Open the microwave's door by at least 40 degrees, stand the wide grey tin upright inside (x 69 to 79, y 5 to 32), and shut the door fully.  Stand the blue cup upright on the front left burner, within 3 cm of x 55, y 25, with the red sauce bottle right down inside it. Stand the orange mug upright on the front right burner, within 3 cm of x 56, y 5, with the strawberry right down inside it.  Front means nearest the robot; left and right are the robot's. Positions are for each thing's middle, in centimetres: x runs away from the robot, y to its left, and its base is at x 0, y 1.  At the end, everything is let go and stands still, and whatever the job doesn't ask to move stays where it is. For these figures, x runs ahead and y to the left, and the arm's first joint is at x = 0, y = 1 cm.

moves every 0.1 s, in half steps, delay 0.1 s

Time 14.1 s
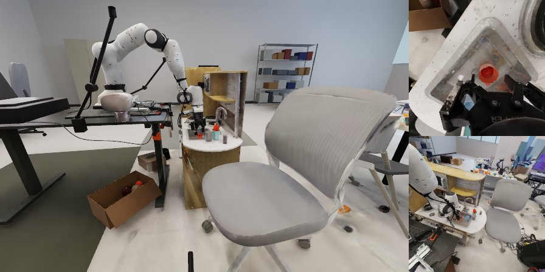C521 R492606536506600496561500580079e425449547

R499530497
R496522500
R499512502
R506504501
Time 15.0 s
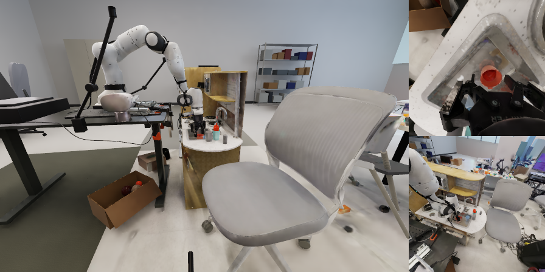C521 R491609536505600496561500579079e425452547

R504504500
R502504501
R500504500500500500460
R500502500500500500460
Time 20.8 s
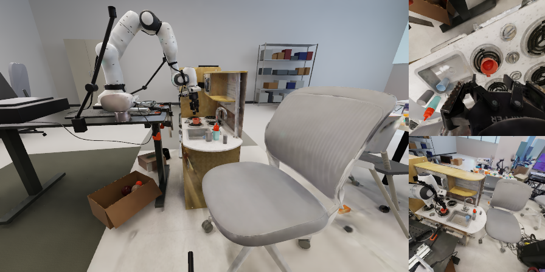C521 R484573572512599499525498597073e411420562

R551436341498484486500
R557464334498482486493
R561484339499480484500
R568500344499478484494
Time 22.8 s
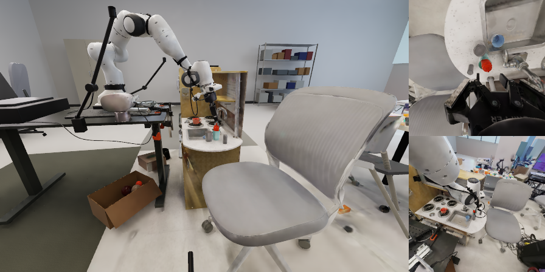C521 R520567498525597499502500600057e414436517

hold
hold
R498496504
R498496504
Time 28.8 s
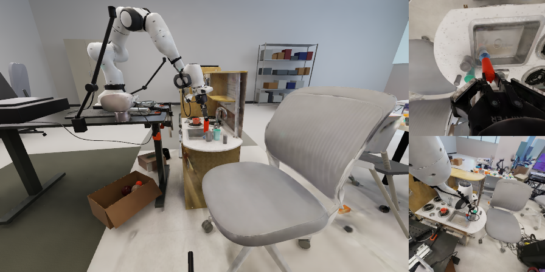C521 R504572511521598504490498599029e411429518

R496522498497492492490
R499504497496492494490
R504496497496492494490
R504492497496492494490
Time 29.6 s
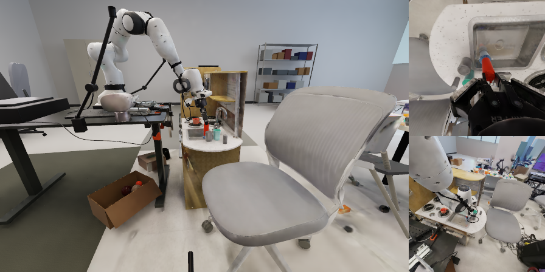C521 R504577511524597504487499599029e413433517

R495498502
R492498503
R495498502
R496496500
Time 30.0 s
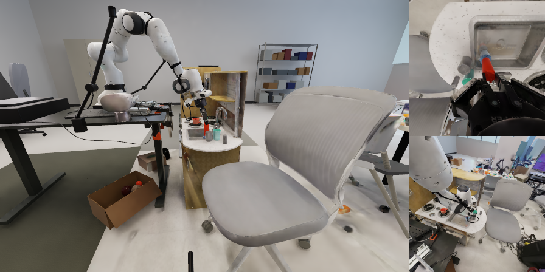C521 R504577511525597504486500599029e413433517

R496496498
R498496499
R498494499
R498496499
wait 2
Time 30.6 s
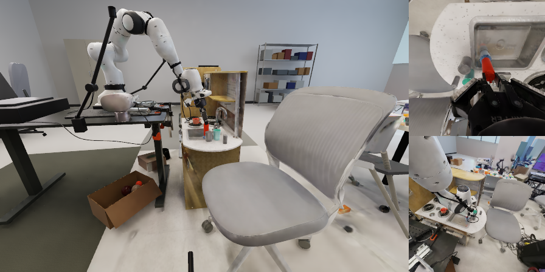C521 R504577511525597503486500599029e413433518

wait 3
R512528499
R521558497
R523586498
R526608497
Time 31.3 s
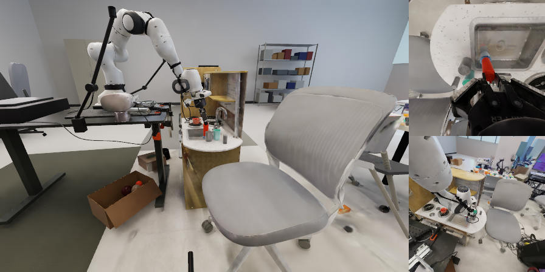C521 R503577511525597503485500599029e413433518

R526606501
R526594506
R514562522
R502534538
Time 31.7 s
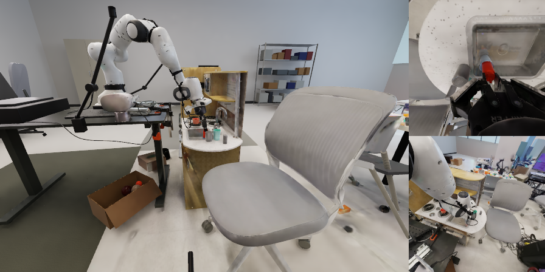C521 R503590512523597504485500599029e417442518

R502518543
R500510542
R500508529
R499506515
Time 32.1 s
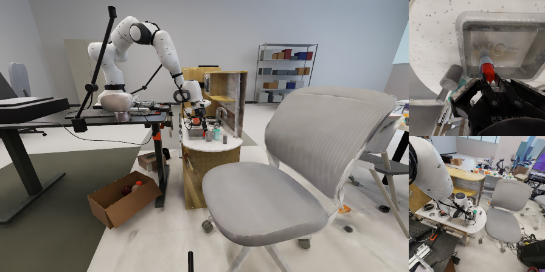C521 R503593517524597504483501599029e419445521

R500504504503506499490
R501502498503506499490
hold
hold
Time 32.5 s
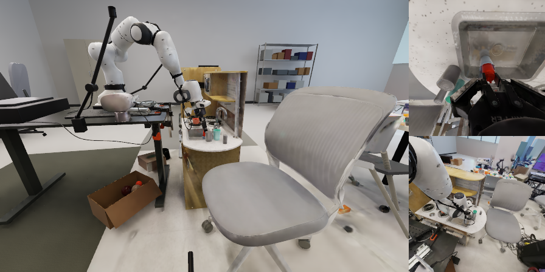C521 R503593518524597503484501599029e419445522

hold
hold
R501504503501500498540
R501502503501500498540
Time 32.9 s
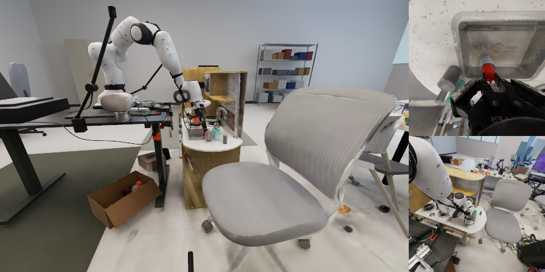C521 R503593518524597503485500599029e419445522

R501504503500500500540
R501504503500500500536
R501502503500500500527
R501502503500500500518
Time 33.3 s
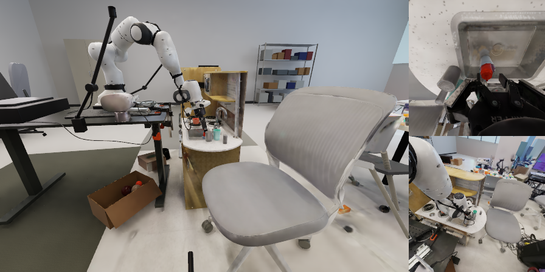C521 R503593518525597503486500599059e419445522

R501502503500500500509
hold
hold
hold
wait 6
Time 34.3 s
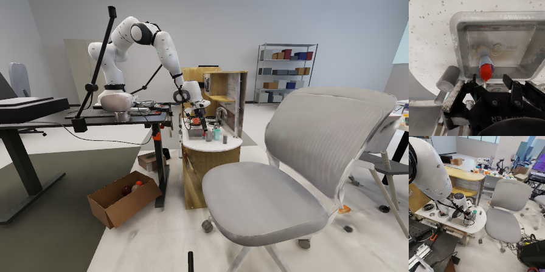C521 R503593519525597504486500599073e419445522

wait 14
R513528495
R523554493
R523566493
R518568495
R501550498
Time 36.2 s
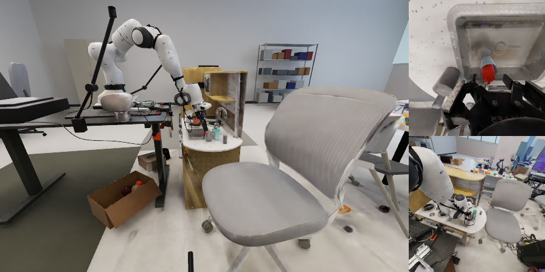C521 R505598518525597503486500599073e420450522

R488528501
R490510502
R493498501
R496494500
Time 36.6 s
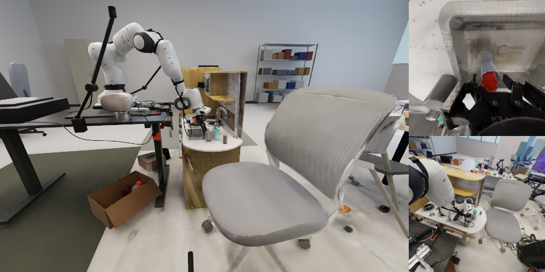C521 R504604518525597504487500599073e421455522

R496494500
R496494500
R496494500
R496494500
R496494500
R496494500499498502460
R496494500499498502460
R496494500500498500460
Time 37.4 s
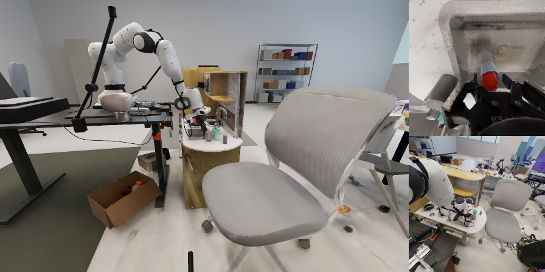C521 R504604518525597503487500599065e421455522

R495494502500498500460
R495496502502498501460
R496498500502498501460
R498498499502500501460
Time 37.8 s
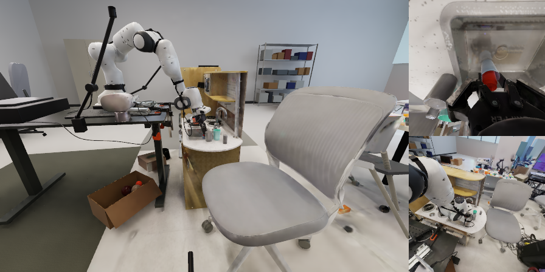C521 R504603518525597503486500599049e421454522

R498500499502500501460
hold
hold
hold
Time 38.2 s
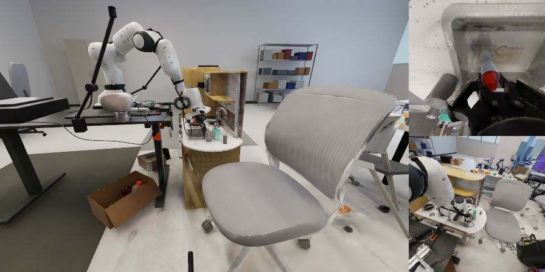C521 R503603518525597503485500599049e421454522

hold
R487470505
R472440507
R468410507
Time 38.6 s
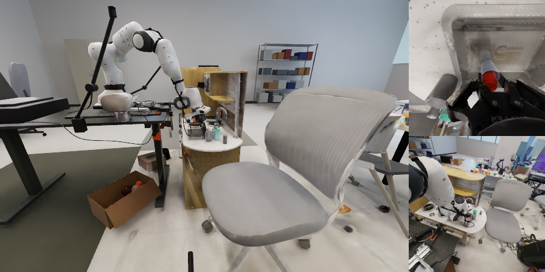C521 R503603518525597504486500599049e421454521

R471386506
R463368527498496499490
R453362548499490502490
R435368586499482502490
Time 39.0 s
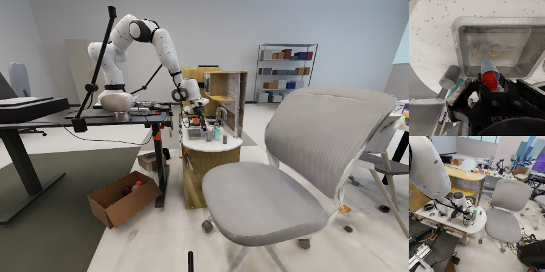C521 R501590519526597504485500599049e418441521

R423378612498474504490
R417396633498468504490
R418410645496466503490
R429426654497464501490
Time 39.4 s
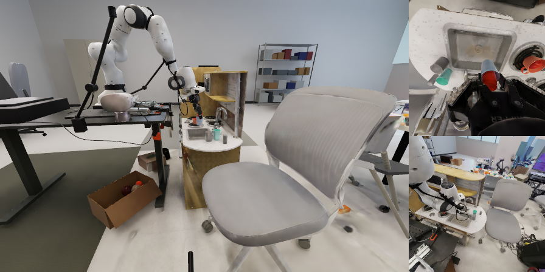C521 R493573534525597508474498597049e411424526

R441438660496464500490
R455452665496464498490
R467462666496464498490
R476472670497464496490
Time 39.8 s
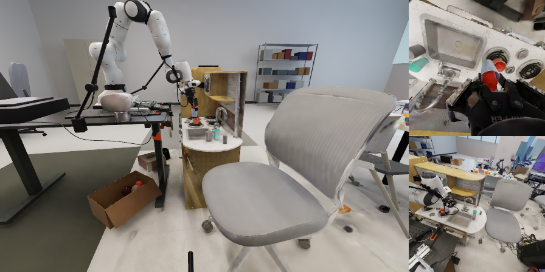C521 R483564559521597512456498590049e406413537

R484480669499466497490
R487488671499466497490
R492496671498468499490
R500510673496468498490
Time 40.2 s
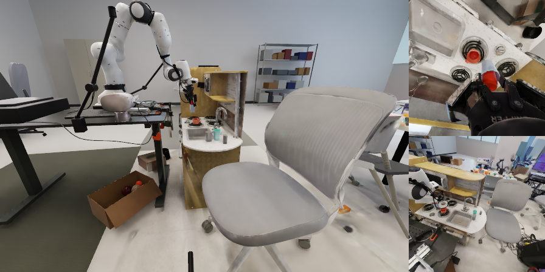C521 R477561586519597517438498579049e405411548

R507524676496470498490
R518556662498474499490
R526588641498480499490
R536612601498486499490
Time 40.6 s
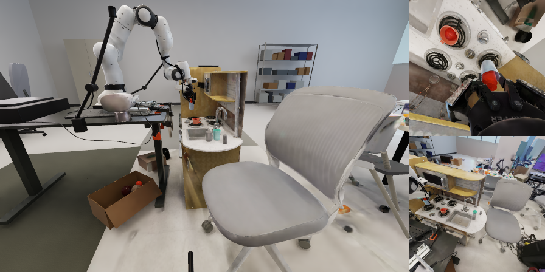C521 R472561615516597520423499564049e406414560

R539626572498492499490
R542614542
R542594522
R531562508501502494490
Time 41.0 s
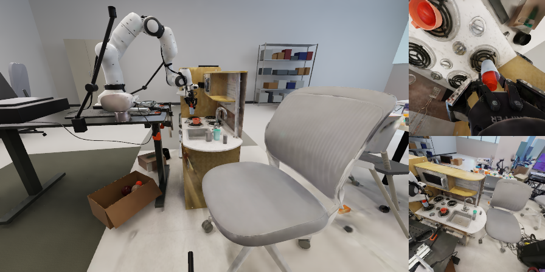C521 R472575625512597520419498559049e413425568

R520538501501504494490
R516520503501502494490
R516512508501502494490
R515508510501502494490
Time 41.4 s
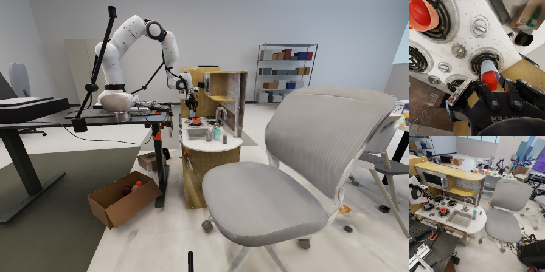C521 R473580624512597520419498559049e415430569

R515508510501504494490
R515510510501504494490
R516510508501504494490
R514510509500504496522
R512510508501502498522
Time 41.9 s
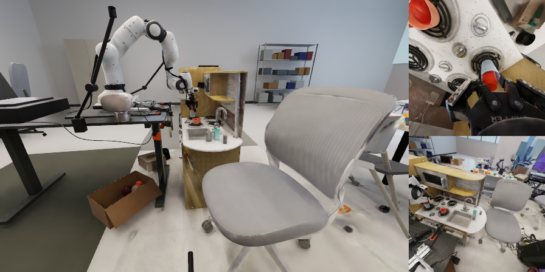C521 R474580624514597520419499559049e415430570

R510508507501502498522
R507506503500502500514
R504504500500500500506
hold
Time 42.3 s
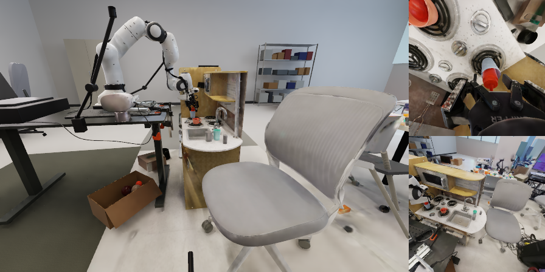C521 R475581625515597520420500560071e415431571

hold
hold
hold
hold
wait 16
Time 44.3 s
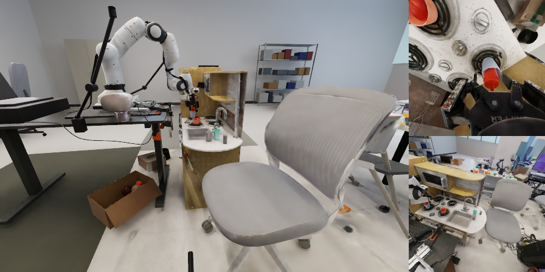C521 R475582625515597520420500560071e415432571

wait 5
R485472484
R470446470
R464418459
R464398454
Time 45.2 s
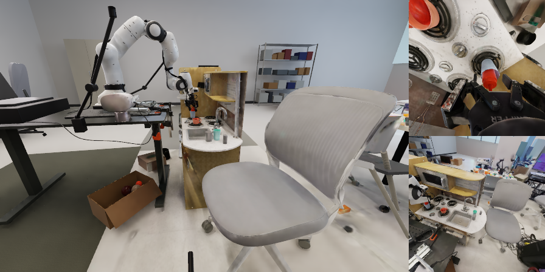C521 R473579623514597520420499559071e414428569

R471372435498514499500
R478356416496528500500
R493342395492546503493
R500336385491562505493
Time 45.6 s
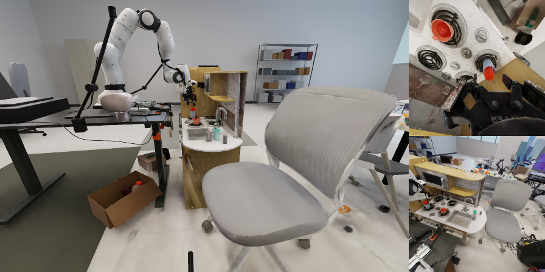C521 R471563614516597519423500564070e406415562

R511334379493574506491
R515336381495580506500
R532346382500582500494
R549354384503580493500
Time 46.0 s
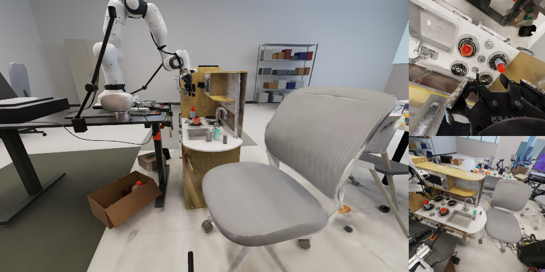C521 R474543598517598509444502583059e391400557

R585382396511572477500
R615406408517564464500
R630448446517546468500
R637480481514530476500
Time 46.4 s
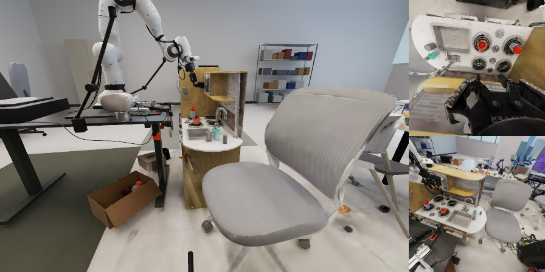C521 R486522578529596503479504598056e379392553

R625502513510518485500
R615514528508510488500
R586518528506506492500
R560516522505506494500
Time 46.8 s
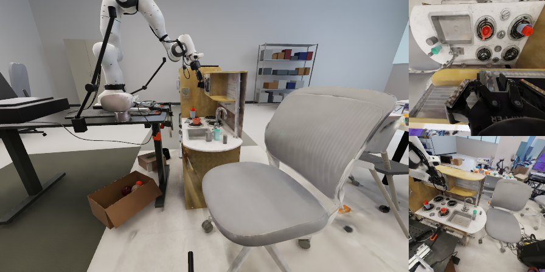C521 R498519576535594503487502599056e384395552

R544512519503506493500
R534506516503506493500
R533502515503504493500
R531502515503504493500
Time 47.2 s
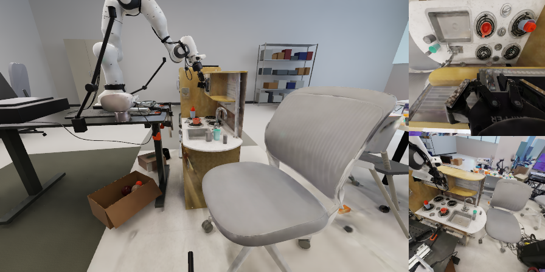C521 R501521577535593503488501599056e387397553

R528504511503504495460
R521506508502502496460
R513506506501502498460
R505502503501500498460
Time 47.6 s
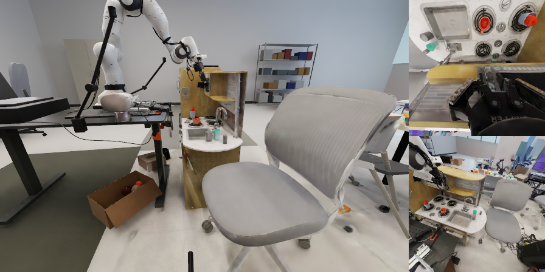C521 R504521578538593504489500599039e389398554

R500500500500500500466
R497496501500500500476
R496496503500500500477
R496496503500500500477
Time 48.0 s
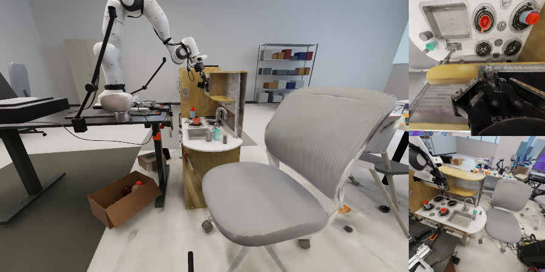C521 R505521578538592504490500599023e389398554

R496496503500500500477
R496496503
R496496503
R496496503
R496498503
R474498503502502501490
R453496502502504501490
R420498504501508503490
R395498506501510503490
R375498511500512504490
R363498519499510506490
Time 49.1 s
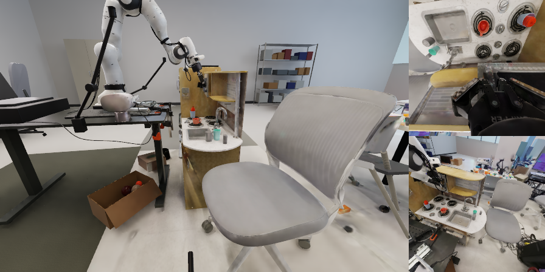C521 R499521578538592502495500600024e386396555

R358496528499510506490
R359496535502510505490
R363496546502510505490
R367496552502512505490
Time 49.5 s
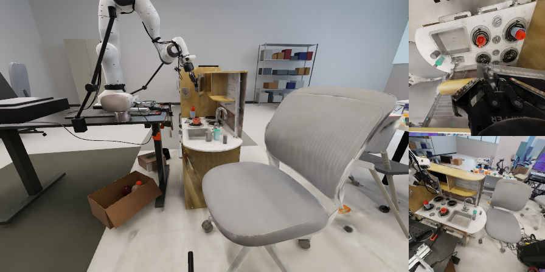C521 R485521580537593499502501600023e377392555

R371496561502514505490
R378496566502514505490
R385496574502512505490
R390496578500510504490
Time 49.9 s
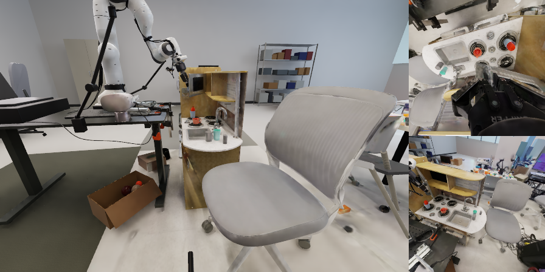C521 R467521587534594496511500599024e367388554

R401496582500508504490
R410496581501508503490
R432496569501506503490
R449496556502504501490
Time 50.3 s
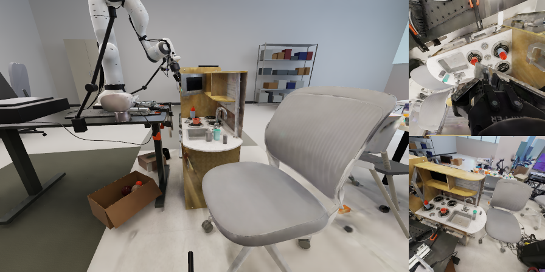C521 R453521597532595494518501598024e360386555

R471496537
R485496522
R493496514
R495496511
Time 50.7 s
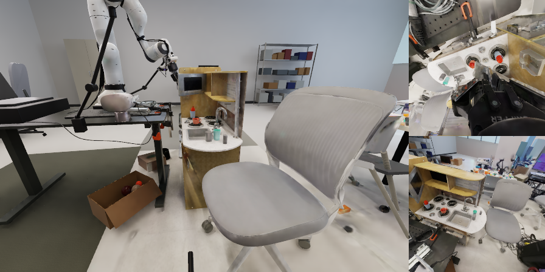C521 R449521601531595493521500598024e358386555

R495496511500498500524
R495496511500498500524
R495496511500498500524
R497498505499498502517
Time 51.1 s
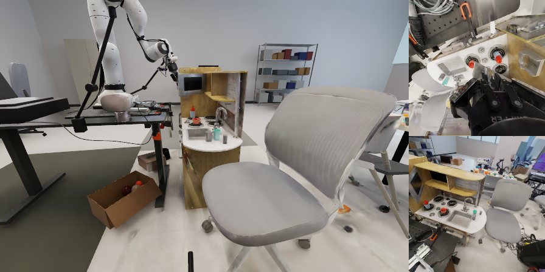C521 R449521602532595494520500598032e358386555

R499498497499500502508
R501498494
R500500491
R500500491
